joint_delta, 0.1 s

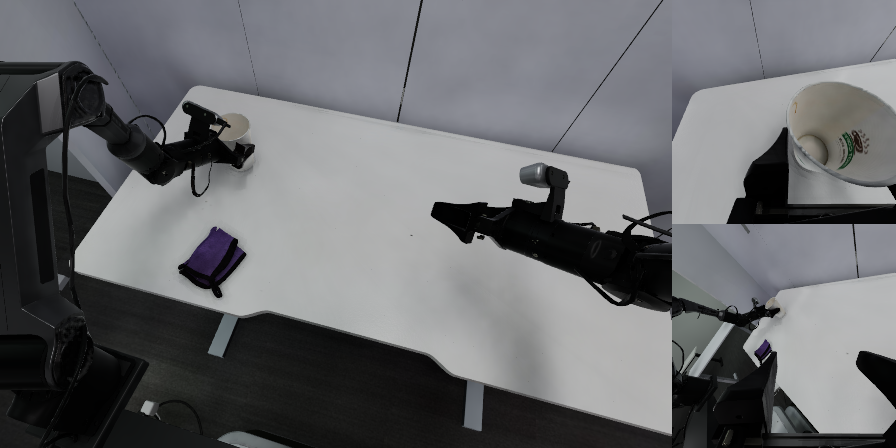R joints 2 106 -37 -73 -55 67, 341 -125 237, 43 79 -43, 52 -61 -60, 99. L joints 17 142 -68 39 -45 -14, 518 354 73, 82 -22 -52, -25 -97 1, 80. Camera 13 -22 685, 49 13 -86, 26 -97 0

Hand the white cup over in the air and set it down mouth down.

R500500500500500500501 L500500500500500500493
